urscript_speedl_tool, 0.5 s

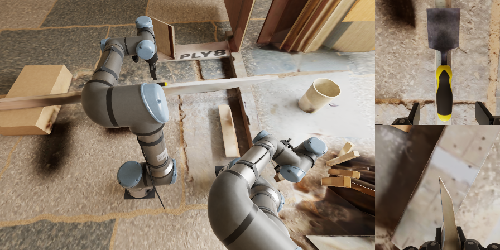R 490 918 255, 0 100 1, 86 0 51, 21. L -195 752 774, 0 100 0, -12 0 99, 69. Camera 1060, 0 87 49, 100 0 0

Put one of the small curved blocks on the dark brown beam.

speedl(in_tool([0.035, -0.004, 0.043, 0.00, 0.00, 0.17]), a=5) # right
rq_move(255) # right
speedl(in_tool([0.000, 0.000, 0.000, 0.00, 0.00, 0.00]), a=5) # left
rq_move(52) # left
